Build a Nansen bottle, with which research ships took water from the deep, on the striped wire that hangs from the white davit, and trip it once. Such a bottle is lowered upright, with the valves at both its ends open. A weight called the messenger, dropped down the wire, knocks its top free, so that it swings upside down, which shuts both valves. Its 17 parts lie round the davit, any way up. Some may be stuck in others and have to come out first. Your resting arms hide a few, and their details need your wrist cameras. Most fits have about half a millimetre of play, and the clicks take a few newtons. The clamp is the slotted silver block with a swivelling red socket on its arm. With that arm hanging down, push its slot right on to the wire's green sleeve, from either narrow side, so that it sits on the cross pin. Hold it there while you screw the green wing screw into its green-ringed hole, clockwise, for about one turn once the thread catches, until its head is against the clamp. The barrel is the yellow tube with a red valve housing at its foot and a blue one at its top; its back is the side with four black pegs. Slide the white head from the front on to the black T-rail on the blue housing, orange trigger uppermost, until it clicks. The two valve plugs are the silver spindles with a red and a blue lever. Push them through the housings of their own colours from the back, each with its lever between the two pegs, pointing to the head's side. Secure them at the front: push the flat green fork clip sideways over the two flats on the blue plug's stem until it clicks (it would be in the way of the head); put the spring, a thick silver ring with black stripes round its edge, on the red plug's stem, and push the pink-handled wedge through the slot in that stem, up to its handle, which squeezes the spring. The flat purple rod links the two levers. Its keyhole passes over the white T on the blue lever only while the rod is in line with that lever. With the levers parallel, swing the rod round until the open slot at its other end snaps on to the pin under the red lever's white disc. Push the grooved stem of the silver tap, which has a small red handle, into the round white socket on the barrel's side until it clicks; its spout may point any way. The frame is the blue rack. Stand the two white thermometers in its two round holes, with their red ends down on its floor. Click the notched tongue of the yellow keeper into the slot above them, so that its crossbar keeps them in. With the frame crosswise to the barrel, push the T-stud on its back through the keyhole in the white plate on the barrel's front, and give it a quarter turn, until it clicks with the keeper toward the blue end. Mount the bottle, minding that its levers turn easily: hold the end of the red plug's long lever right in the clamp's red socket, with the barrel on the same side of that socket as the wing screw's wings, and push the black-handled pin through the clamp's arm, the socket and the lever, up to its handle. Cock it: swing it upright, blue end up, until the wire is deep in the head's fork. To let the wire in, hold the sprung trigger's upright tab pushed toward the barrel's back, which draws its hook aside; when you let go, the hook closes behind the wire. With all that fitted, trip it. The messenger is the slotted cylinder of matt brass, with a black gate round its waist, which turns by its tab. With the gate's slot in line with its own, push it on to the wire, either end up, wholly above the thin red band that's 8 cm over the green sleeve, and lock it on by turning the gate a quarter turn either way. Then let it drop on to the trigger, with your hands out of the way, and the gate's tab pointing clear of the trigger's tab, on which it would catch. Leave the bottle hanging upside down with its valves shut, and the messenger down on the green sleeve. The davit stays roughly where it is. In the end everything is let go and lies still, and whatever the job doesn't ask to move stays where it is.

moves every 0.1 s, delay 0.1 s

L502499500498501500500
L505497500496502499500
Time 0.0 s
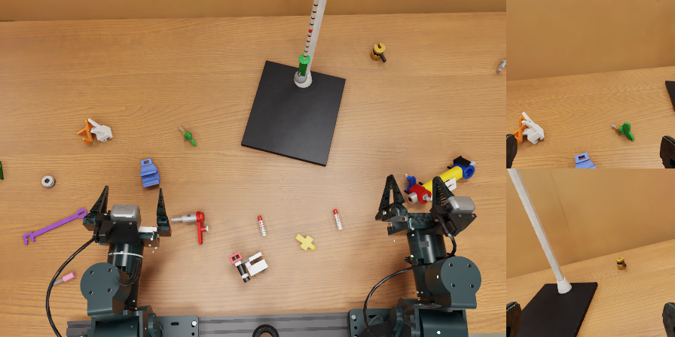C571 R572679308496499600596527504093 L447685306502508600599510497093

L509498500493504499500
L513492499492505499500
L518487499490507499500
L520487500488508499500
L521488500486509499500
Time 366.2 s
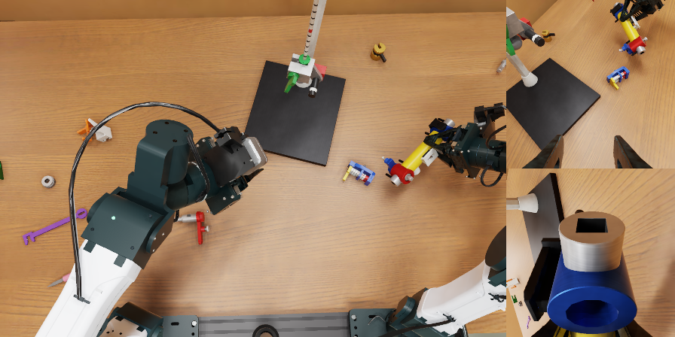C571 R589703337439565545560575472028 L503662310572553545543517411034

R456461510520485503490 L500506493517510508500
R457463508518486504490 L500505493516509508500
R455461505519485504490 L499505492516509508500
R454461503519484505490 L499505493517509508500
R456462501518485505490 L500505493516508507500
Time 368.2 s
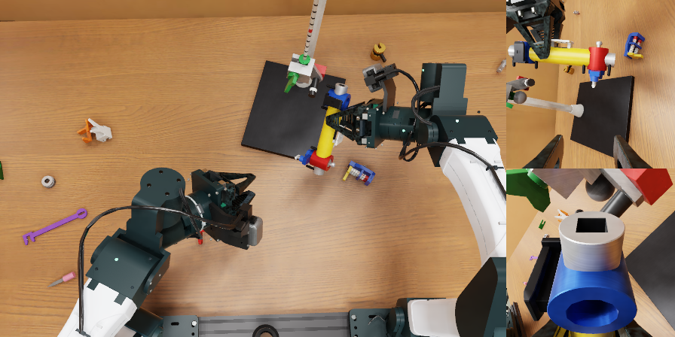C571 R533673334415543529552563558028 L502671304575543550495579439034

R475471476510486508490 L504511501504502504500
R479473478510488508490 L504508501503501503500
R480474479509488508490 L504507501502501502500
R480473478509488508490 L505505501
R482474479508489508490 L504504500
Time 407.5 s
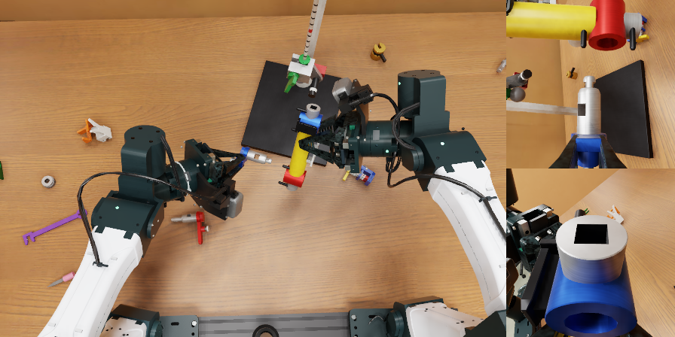C571 R522663319407534516531546583028 L497675317581540542486584447014

R514510491524495490490 L509461500506497498490
R511509495518496492490 L509473499504497498490
R509508498515497493490 L509479499502496498490
R508508499512498494490 L509483500501495498490
R508507498509499495490 L509480501503495498490
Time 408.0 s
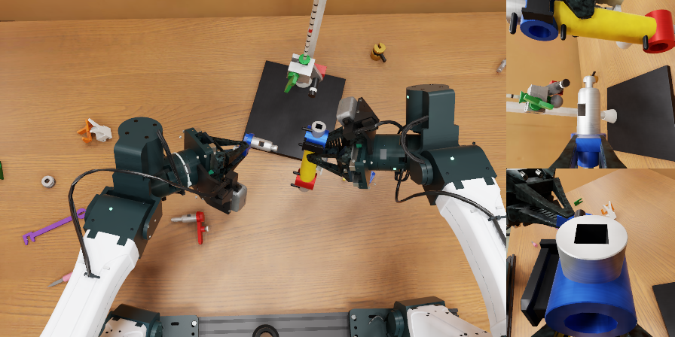C571 R525665315409537518528525593028 L500664318581536546488587452014

R507506499508499495490 L508480501503495498490
R506506500506499496490 L506483502503495498490
R505506500505499496490 L506487501502496498490
R505506500505500497490 L507490499501496498490
R505505500505500497490 L508490498501496498490
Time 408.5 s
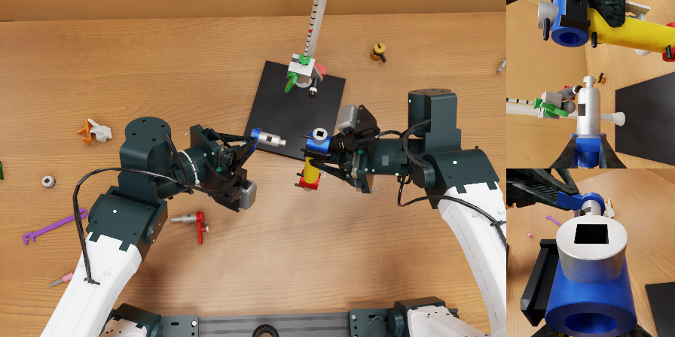C571 R526666314410539518527517595028 L503660318581534548491588453014

R505504501504500497490 L507490499501497498490
R504503503503501497490 L506492500501497499490
R504503503502501498490 L506495500500497499490
R504503503 L505496500
R503503503 L503497500
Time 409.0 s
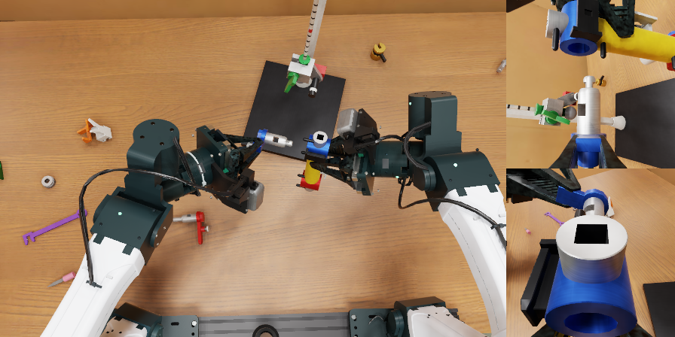C571 R526666314410539519526515595028 L505659317581534548492587452014

R503503503 L502496501
R504502503 L502496501
R504503503 L502496500
R504503503 L502496500
R503503503 L502496500
R503503503 L502496500
R503503503 L502496500
R503503503 L501496500
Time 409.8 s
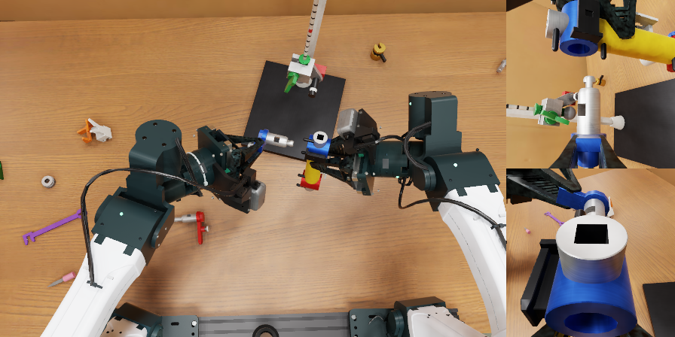C571 R526666314410539519526515595028 L505659317580534549492587452014

R503503503 L500497500
R503503502 L500498500
R503502502
R502501501
hold
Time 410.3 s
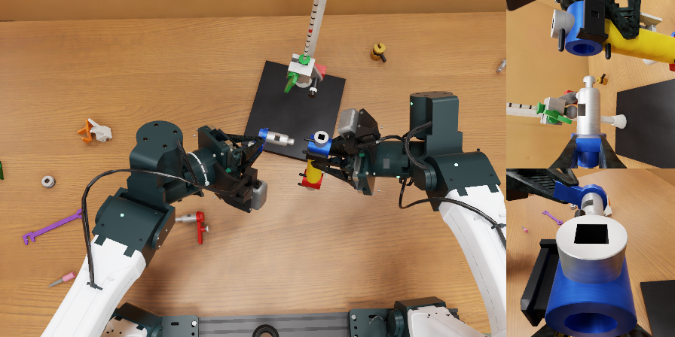C571 R527667314410540520527514595028 L505659317580534550493587452014

hold
hold
hold
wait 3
L503500500
L506499500
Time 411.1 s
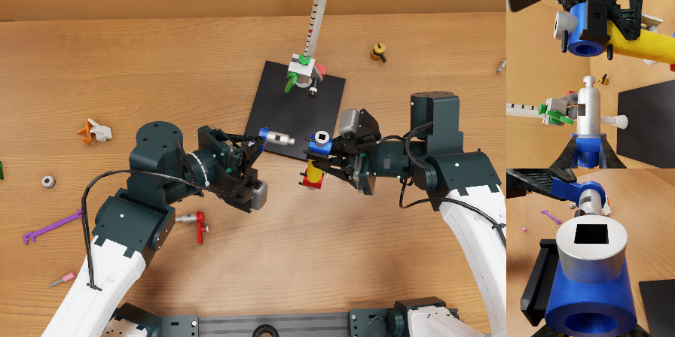C571 R527667314410540520527513595028 L506658317580533550493588453014

L505499500
L505499501
L506498502500500500490
L505498502
L505497503
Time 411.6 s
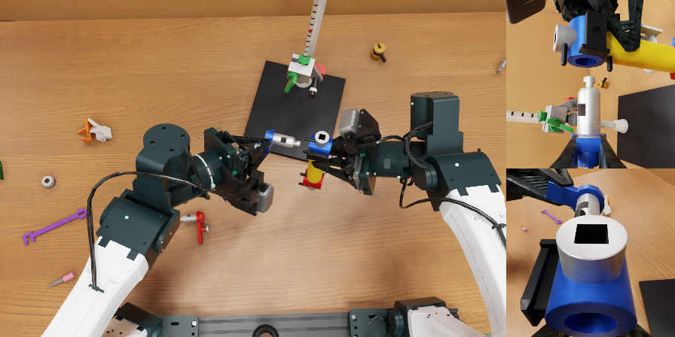C571 R527667314410540520527513595028 L508657316580533550493588453014

L507498504
L506499504
L503501504
L501501504
L501501504
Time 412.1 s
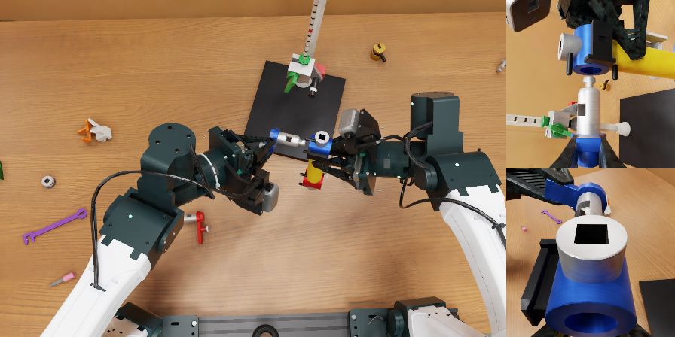C571 R527667314410540520527513595028 L510657316580533550493588453014

L501501503
L501501503
L501501503
L501501503
L501501503
L501501503
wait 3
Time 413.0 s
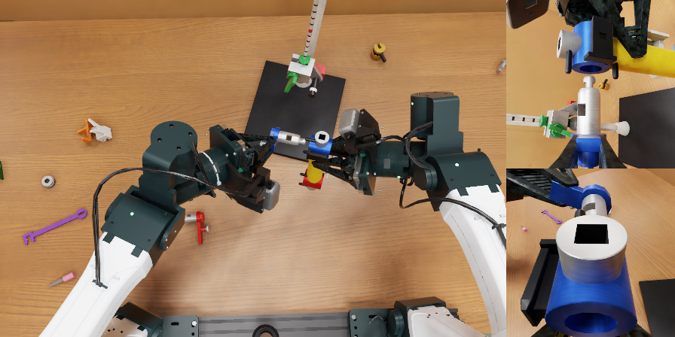C571 R527667314410540520527513595028 L510657317580533550493588453014

hold
L502500500499501500490
L504501499
L504501498
L503502498
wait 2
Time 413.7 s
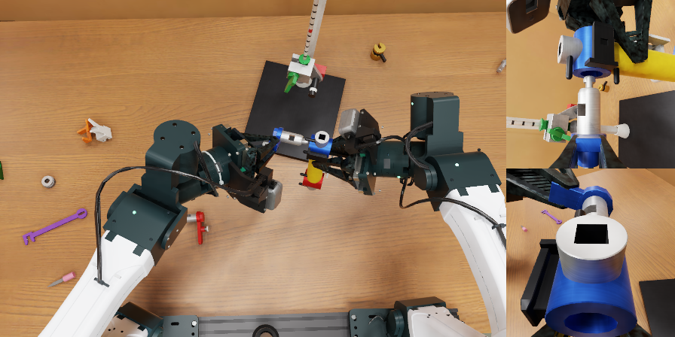C571 R527667314410540520527513595028 L511657317581533549493588452014

L502501499
L504501498
L503501499
hold
hold
hold
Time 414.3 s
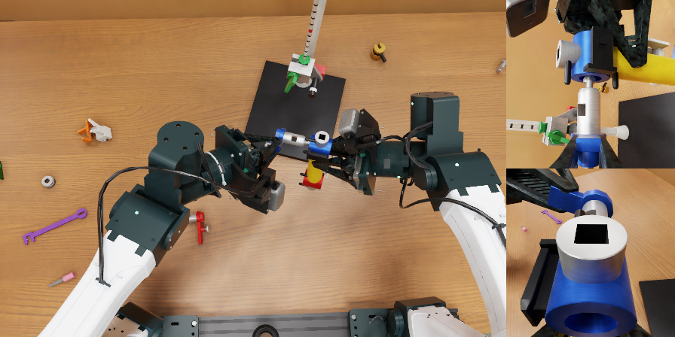C571 R527667314410540520527513595028 L512657317581533549493588452014

hold
L502501499
L504501499
L503501499
hold
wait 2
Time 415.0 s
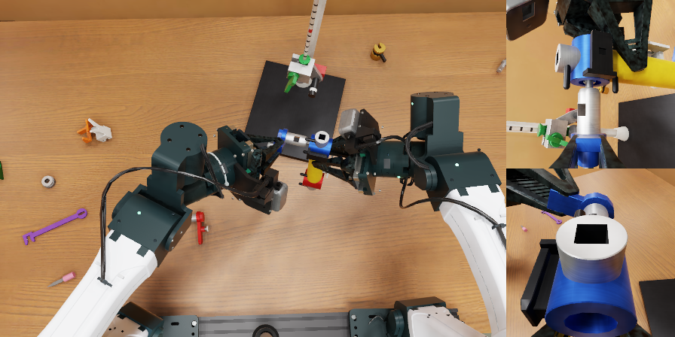C571 R527667314410540520527513595028 L513657316581533549493588452014

hold
L501500499
L502500498
L502500499
hold
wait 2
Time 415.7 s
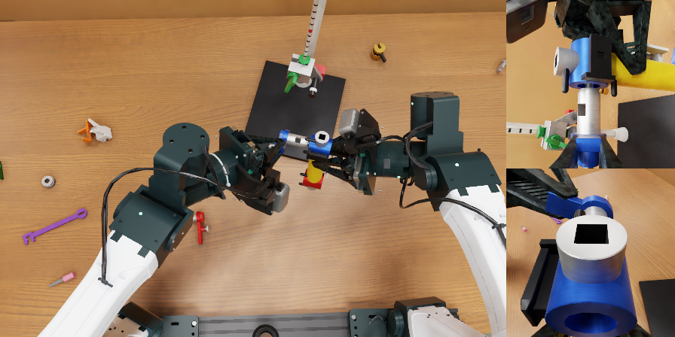C571 R527667314410540520527513595028 L513657316581534549492587452014

L502499499
L504499498
L503499499
hold
hold
hold
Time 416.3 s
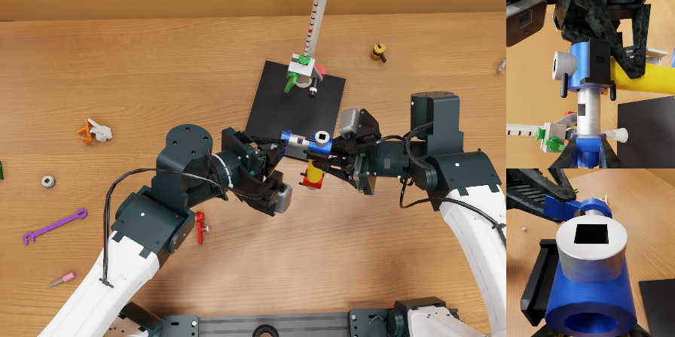C571 R527667314411540520527513595028 L514657316581534549492587452014

L501499500
L502498500
L502499500
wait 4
L503499499
L506499498
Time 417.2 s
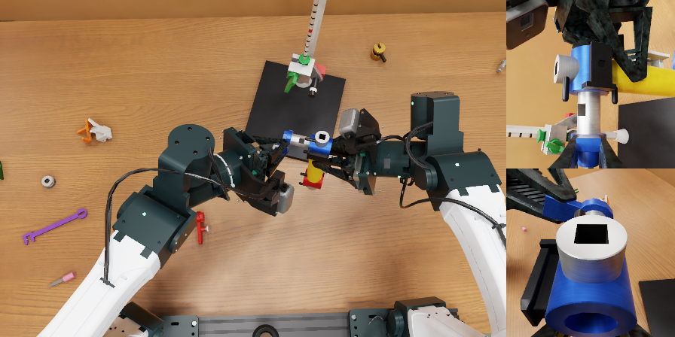C571 R527667314411540520527513595028 L515657316581534549492587452014

L506499498
L505499499
L506499498
L506499498
L503499499
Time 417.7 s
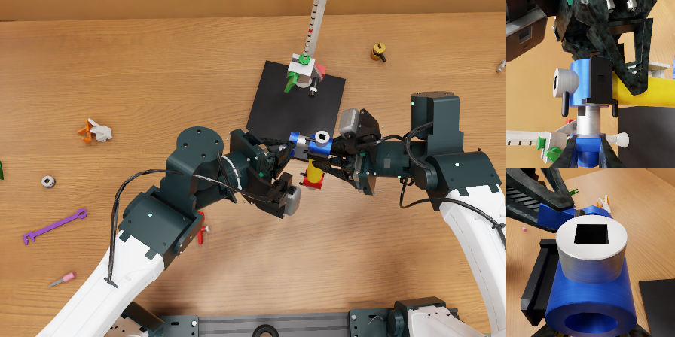C571 R527667314411540520527513595028 L518657315581534549492588452014

hold
hold
hold
L503500499
L506499498
L506499498
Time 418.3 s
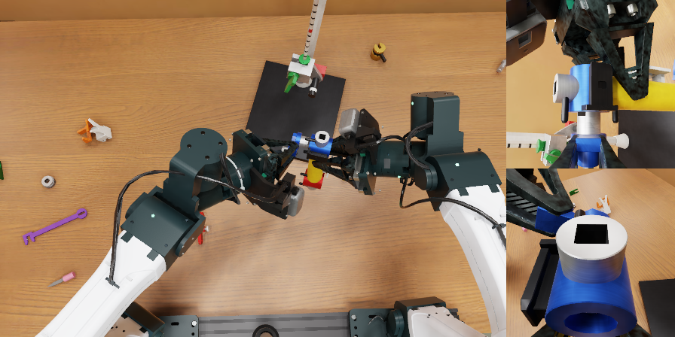C571 R527667314410540520527513595028 L519657314581534549492588452014

L506499498499501500490
L507499498
L506499498
L503500499
L503499498
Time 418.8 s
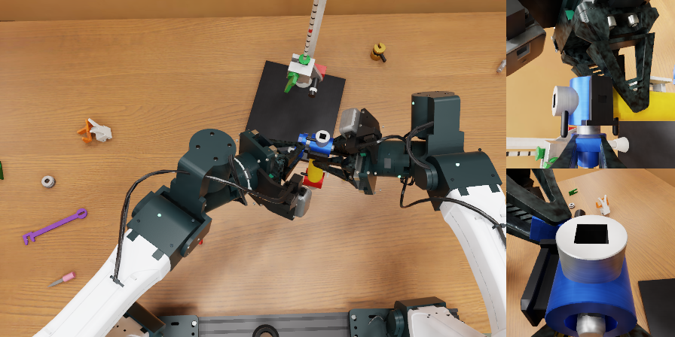C571 R527667314411540520527513595028 L521656314580534549492587452014

L503499498
L502499498
L502499498
L502499498
L502499498
L502499498
L502499498
L502499498
L502499498
L501499498
L501500498
L501499498
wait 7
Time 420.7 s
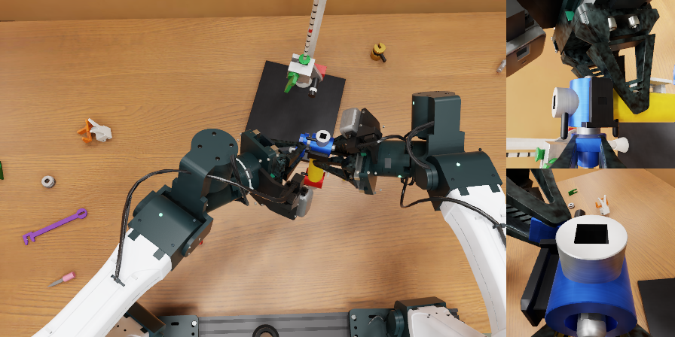C571 R527667314411540520527513595028 L521656314580534548492587452014

L503500498
L506500498500502500490
L506500498
L503501500
L503501499
L502501499
L502501499
L502501499
L502501499
L502501499
L498499500500499500490
L495497500500497501490
L495498501500498501524
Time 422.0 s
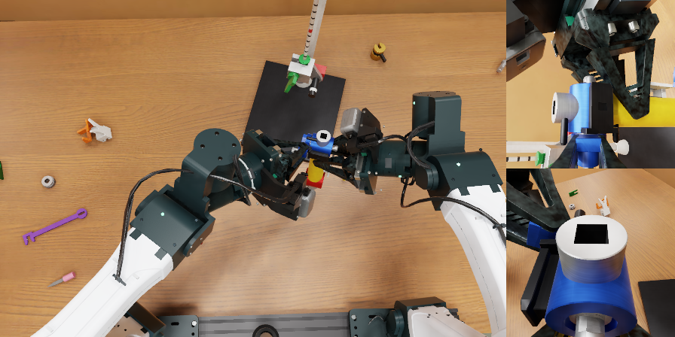C571 R527666314410539520527513595028 L522656314581535548491587451014

L496498501501498500524
L494502500500499500517
L491507500
L488510499499499502500
L485513497498498503500
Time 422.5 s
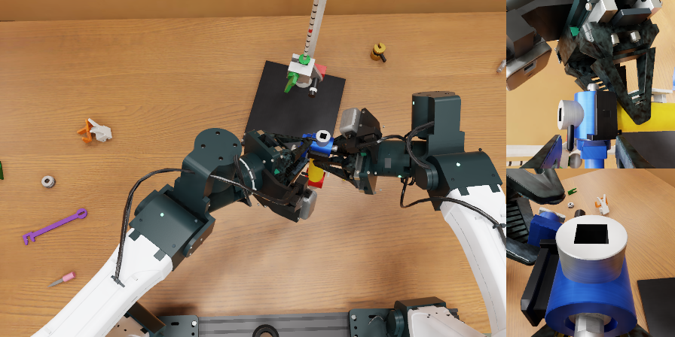C571 R527667314411540521528513595028 L523654312582533546491587452036

L482513496498498503500
L479511497499497503500
L477511498498496503500
L476513498496495503500
L477515500493494502500
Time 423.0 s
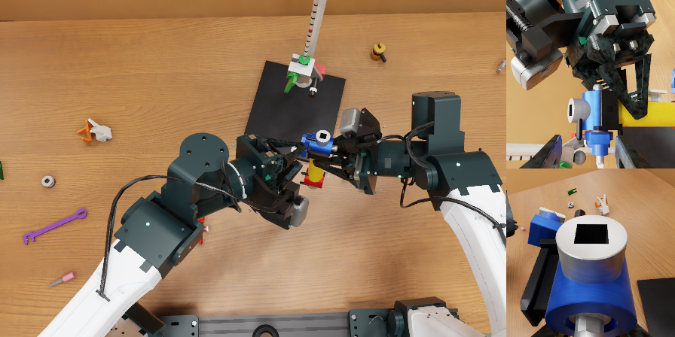C571 R527667314411540521528513595028 L519651309583533545492587452036

L478515502491492502500
L478515506488489501500
L478512510486486499500
L478518513482483499500
L479524514479482500500
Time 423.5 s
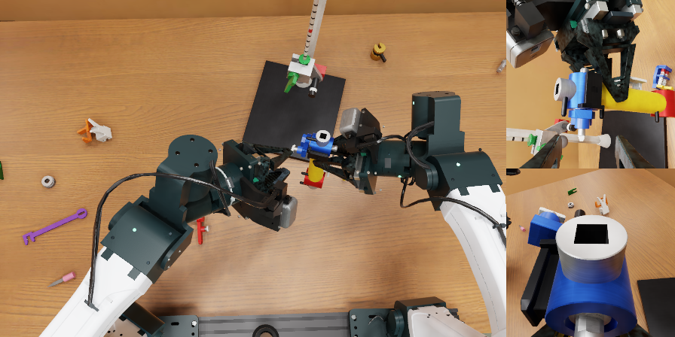C571 R527667314411540521528513595028 L515654308580539545496579439036

R500500502499502500490 L478527513477480500500
R501500505499503500490 L477528513477479500500
R504503508496507500490 L475526511477478500500
R506506510493511499490 L475525511478478500500
R511511512489516498490 L474524510479477500500
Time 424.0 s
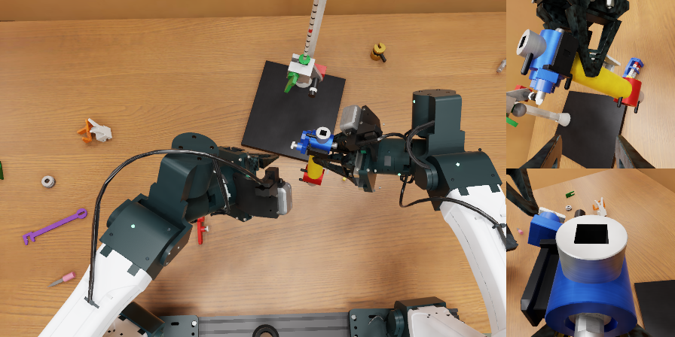C571 R527666317411539523530513594028 L510662308573552544509557418036

R515515514486520498490 L474524509479477500500
R518514516485523498490 L473524508479476501505
R520512517485526499490 L473523508480476501505
R523510519485528500490 L473522507481476501500
R525509519485529501490 L473522506481475501500
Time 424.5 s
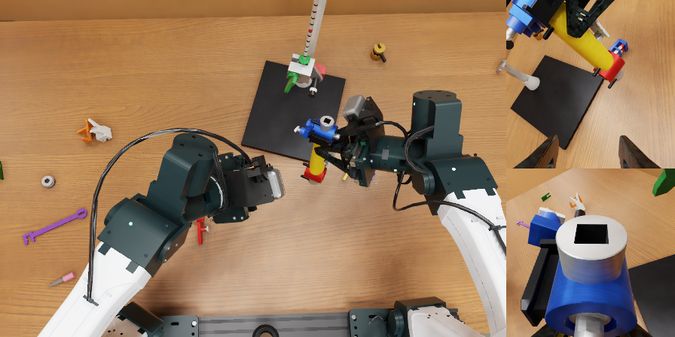C571 R530670322418544536550527582028 L504669307564564543528532410040

R526508520486530503490 L472523505481475502500
R527507520487530504490 L472523505481474502500
R528506519487531505490 L470531502481474503500
R529506519487531506490 L469537499480475504500
R530504518489531507490 L468541497480474505500
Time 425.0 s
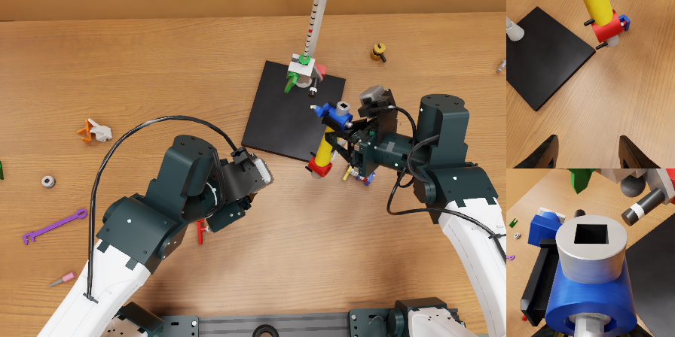C571 R536672328428546552569541559028 L498676305555573540550510414040

R532503518490531508490 L467545495479473506500
R532503519490531509490 L467545494479473506500
R532504521490531509490 L466544494480473506500
R533507524491531510490 L466543493481473506500
R534511528491531511490 L466542491482473507500
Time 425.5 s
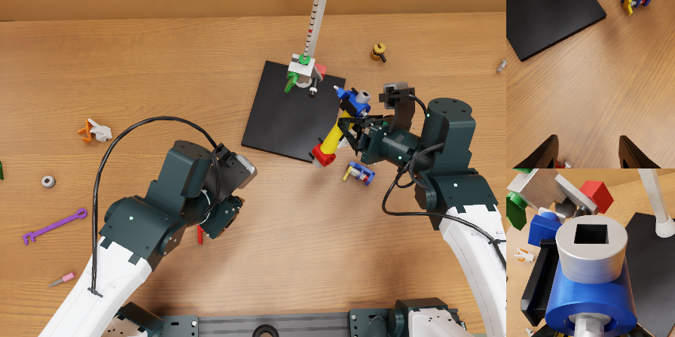C571 R543673335441544567577555532028 L492686302545583534570491430040

R535514531491531512490 L466542489482472507500
R535517533491531513490 L465541488482472508500
R536517533493531514490 L464540487482472508500
R537516532494531515490 L464539486483472509500
R538516530494531516490 L464539485483472509500
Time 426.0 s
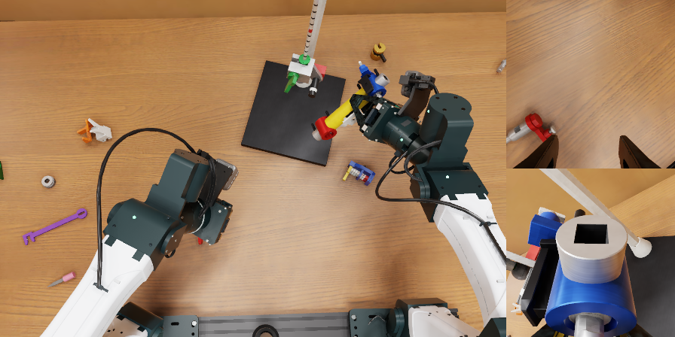C571 R551675347454539580572569508028 L485695297534590527587480455040

R539516529495530516490 L464539483484472510500
R540514527496530517490 L463538482484472510500
R541514526497530517490 L463537481485472511500
R541514523497529518490 L467537485488474510500
R542514521498529519490 L470538488490477510500
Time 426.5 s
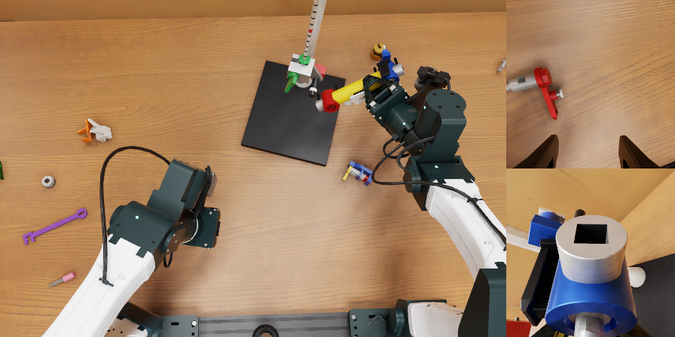C571 R558679358469532589555583490028 L478704292524595519597479485040

R543513519499528519490 L473536491492481509500
R543513517500528520490 L475534492493484509500
R543513515501528520490 L478530492494489508500
R541512512502527520490 L480527492496492508500
R536510507501522515490 L481522493497495508500
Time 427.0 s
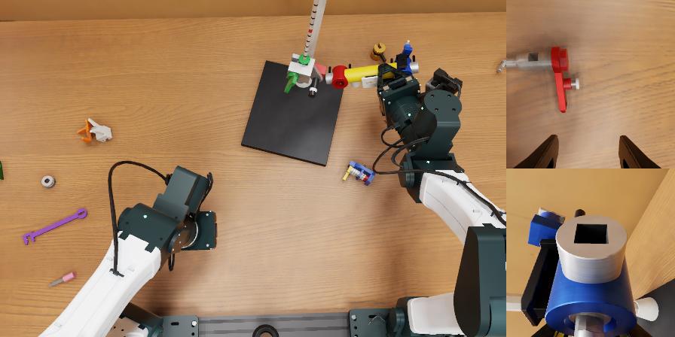C571 R566683365484523596529594482028 L476712290519597516598481500040

R535509505501520514490 L481518493497496508500
R534506504502519512490 L481516493497496508500
R533506504502519511490 L482515493498496507500
R531507502501517509490 L482515493498497507500
R530506501501516509490 L481514493498497507500
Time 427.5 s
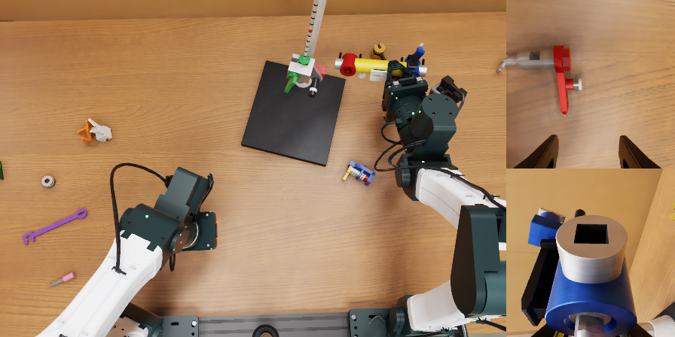C571 R571685367492520598512597481028 L476713290518597515598481502040

R530505500502516509490 L481514493498497508500
R530504500502516508490 L481514493498497508500
R529505499502515507490 L481514493497497508500
R528504499502514506490 L481514492497497507500
R526504498501513504490 L481513492497497507500
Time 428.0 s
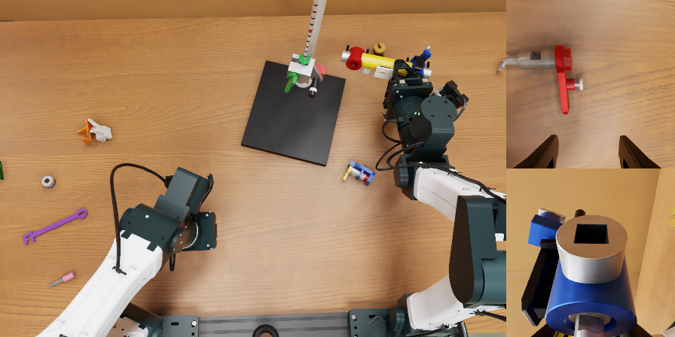C571 R574686368497516599502599484028 L475713290518597515598481502040

R524504498500511503490 L482513493497497507500
R522502497500510502490 L482513493497497507500
R522502497501510501490 L482513493497497507500
R521502497501510500490 L482513493497497507500
R520502497500510500490 L482513492497497507500
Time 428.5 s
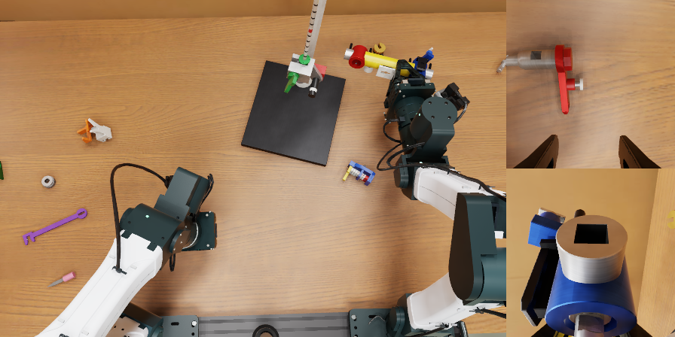C571 R575686368499516599499599484028 L475713290517597515598482502040

R520503497500510500490 L484512492498498507500
R520502497500509500490 L489508495499499505500
R520503497500509500490 L491506496499499504500
R520502497500509500490 L492505497499499503500
R520502497500509500490 L493505497
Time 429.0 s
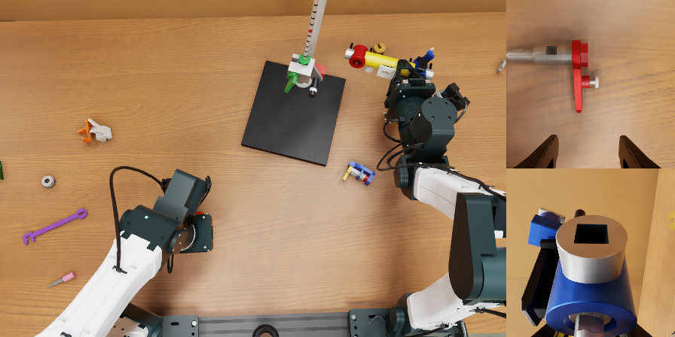C571 R575686368499516599499599484028 L473715289514598514599485504040

R520502497500509500490 L493505496
R520502497500509500490 L493505496
R520502497500509500490 L493505496
R517501498500508500490 L493505496
R511500499501506500490 L493505496
R506499499501504500490 L493505496
R504500500 L494504497
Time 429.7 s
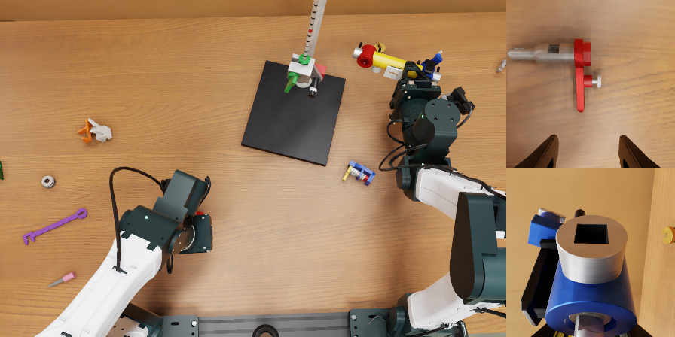C571 R579686368506516599498599484028 L472716289513598514599486505040

R502501500 L496502499
R502500500 L498500500
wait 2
L501504499500501499500
L503509498499501498500
L505518497
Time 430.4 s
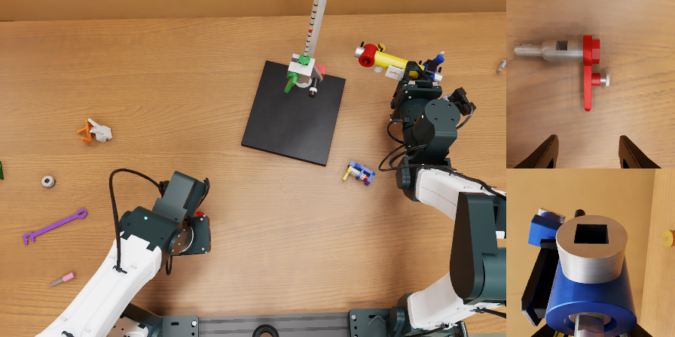C571 R579687367507516598498599484028 L471717288512598513599488505040

L507523499500501497500
L506520497
L505517497499500498500
L505514501
L505514501499499497500
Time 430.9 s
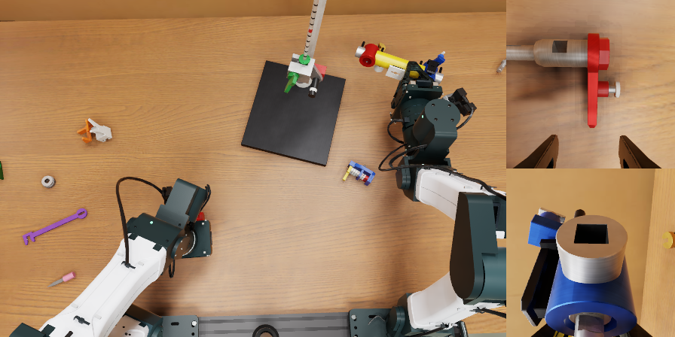C571 R580687367507516598498599484028 L471725288512598514599487505040

L505510500
L504508500
L504507502
L504508503
L504508503499500498500
